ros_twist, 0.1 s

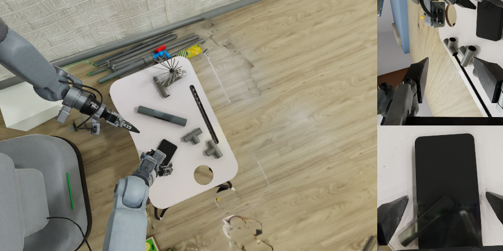R 464 41 11, 29 31 -91, 73 -69 0, 92. L 414 150 183, 67 -59 -45, -27 36 -89, 52. Camera 568 -12 1019, 4 16 -99, 97 -24 0

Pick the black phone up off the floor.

right_twist: {linear: {x: -0.004, y: 0.005, z: 0.001}, angular: {x: 0.00, y: 0.00, z: 0.07}}
right_gripper: {position: 0.052}
left_twist: {linear: {x: 0.000, y: 0.000, z: 0.000}, angular: {x: 0.00, y: 0.00, z: 0.00}}
left_gripper: {position: 0.052}
